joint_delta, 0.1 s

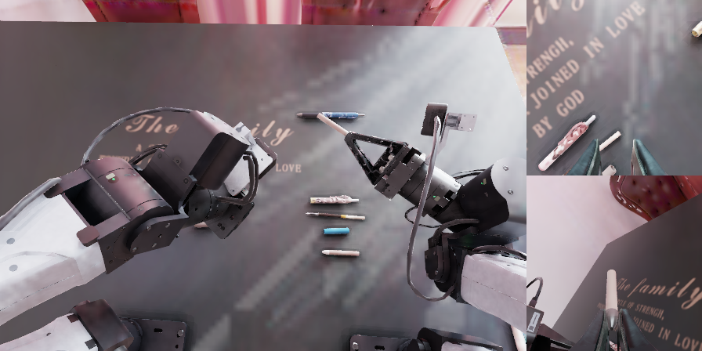R joints -6 79 11 66 -57 48, 297 -119 175, 62 78 -1, 51 -42 -75, 9. L joints -40 69 44 -36 -6 4, 231 61 108, 43 -23 -87, -64 -76 -12, 21. Camera 59 -11 557, 41 6 -91, 7 -100 -3

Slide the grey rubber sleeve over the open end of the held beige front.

R500500500500500500491 L524527540400519649501
